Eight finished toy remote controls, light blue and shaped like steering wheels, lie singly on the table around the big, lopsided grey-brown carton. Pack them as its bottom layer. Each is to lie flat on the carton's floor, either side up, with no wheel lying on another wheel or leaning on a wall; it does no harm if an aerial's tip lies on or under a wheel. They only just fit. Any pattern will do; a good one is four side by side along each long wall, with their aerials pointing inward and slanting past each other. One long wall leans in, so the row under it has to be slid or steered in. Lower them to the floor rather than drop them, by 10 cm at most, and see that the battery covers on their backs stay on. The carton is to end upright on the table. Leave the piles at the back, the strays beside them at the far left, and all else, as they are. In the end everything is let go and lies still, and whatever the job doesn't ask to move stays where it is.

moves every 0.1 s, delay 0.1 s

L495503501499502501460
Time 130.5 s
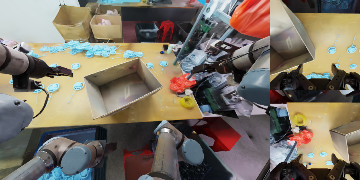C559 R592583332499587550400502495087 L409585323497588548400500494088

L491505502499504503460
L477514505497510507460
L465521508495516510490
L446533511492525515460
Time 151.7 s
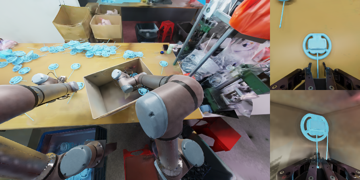C559 R509680380551580531579442522003 L351685356504597526599500488036

R502504503 L501503502
R501503502 L501502502
R501502501
hold
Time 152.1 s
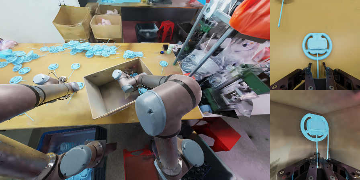C559 R510681381551580531579442522003 L351686356504597526599500487036

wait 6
R500499499500500500517 L500500499500500500464
R500499499500500500517 L500500499500500500464
R497495496500500500517 L500500499500500500464
R494491493500500500517
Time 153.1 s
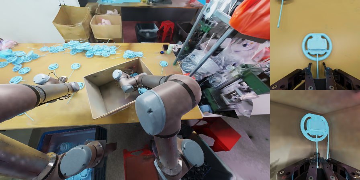C559 R510681381551580531579442522005 L351686357504597526599500487030

R490480484500500500512 L500493499500499500476
R486469477 L499487499500499500492
R485450467502501502500 L500472499
R486434459504502503500 L501459500500500500500
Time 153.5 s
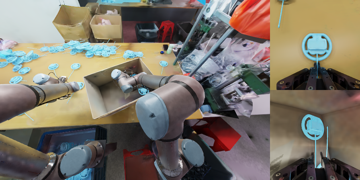C559 R508677378551581531579442522020 L351685356504597526599500488004

R491415459506503505500 L507437501501504501500
R497402462507505507500 L513419501501507501496
R504393473507506508500 L524405501501512501496
R509387483507507509500 L532395501502515501496
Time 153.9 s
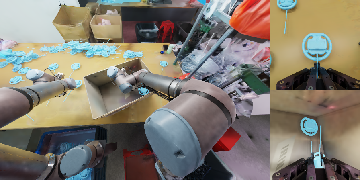C559 R506656368548581533582445517020 L353669357504597526599500484004

R516385496506509510500 L542392501503520502496
R521384508505510510500 L549391501503523502496
R529389520504511511500 L556393500504527503496
R536394530504511511500 L561394499505530504496
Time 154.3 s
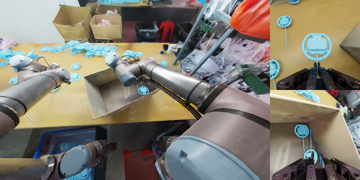C559 R509632367544583534586450509020 L361647357506596527596502471004

R546410540503511511500 L567397498505534505496
R553425548503511511500 L571400497506537506496
R562451555502511510500 L577406495507542508496
R568473560501511510500 L582412494508546510496
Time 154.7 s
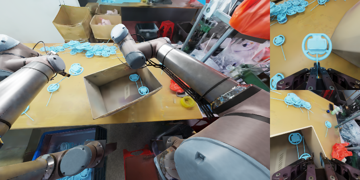C559 R520608378539586532591459499020 L379620357511595528582508443004

R573501564501511510500 L590427490509553515496
R575524567500510509500 L595440486510559518496
R575542568500510509500 L599462482510566523496
R574555567500509508500 L601479479510571527496
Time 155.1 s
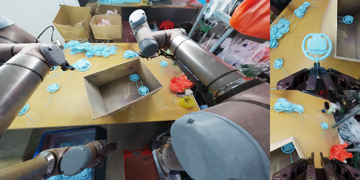C559 R537609393535589528594467490020 L401603355512595530547522415004

R573565565500509507500 L602499476509574530496
R571571564500508507500 L601512475508576532496
R570576562500508506500 L600523475506577533496
R568579560499508506500 L599530476505577534496
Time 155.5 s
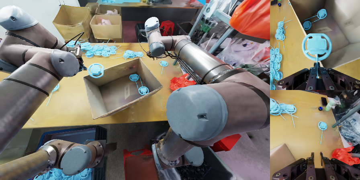C559 R552622407532591526595472484020 L422602351508595531491532406004

R567581559499508506500 L599537477503577534496
R566581559499507506500 L600543478501577534496
R566581559499507506500 L600550482498575533496
R565582559499507506500 L600555485496574532496
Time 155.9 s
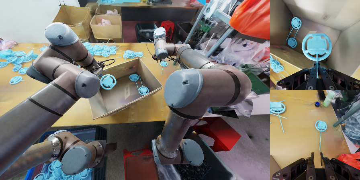C559 R570644423528593523595477478020 L449612345500595531423520439004

R562579555499507505500 L596564494492567528496
R558575552499507505500 L592570502489561525496
R551565545499506504500 L583578516485546517496
R544557539500505503500 L576584527482533511496
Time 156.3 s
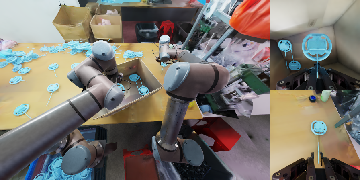C559 R583661435526594521594480473020 L469625344494596527402499482004

R534543530500504502500 L567588534479516504496
R525533523500503502500 L560591538477503500496
R516521515 L551586536477493497496
R510512509 L543580534478486496496
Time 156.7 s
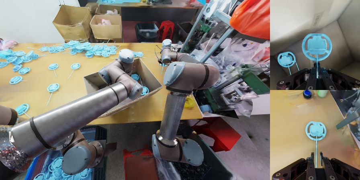C559 R592672443524595519594482470020 L486645351492599512400492502004

R505506505 L535568528480484496496
R503503503 L528558523483484496496
R501501501 L520544517486487497496
L515533513490490498496
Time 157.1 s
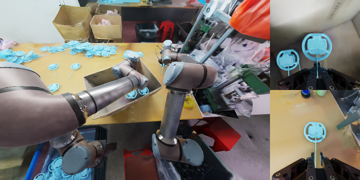C559 R593675445524595519594483469020 L495662358495600494400494492004

L510521508493493499496
L506513505496496499496
L503507503498498500496
L501504501
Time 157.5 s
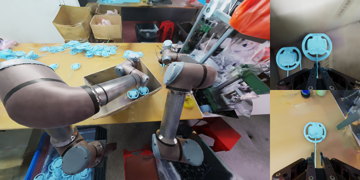C559 R594675445524595519594483469020 L498669361497599487401495485004

L500502501
hold
hold
hold
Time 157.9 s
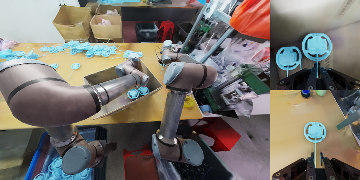C559 R593675445524595519594483469020 L498669361497599487401495485004

hold
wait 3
R501505503500500500510 L500503501500500499496
R501509505500501500510 L500507502500500498496
R503517508500501500510 L501515504500499497496
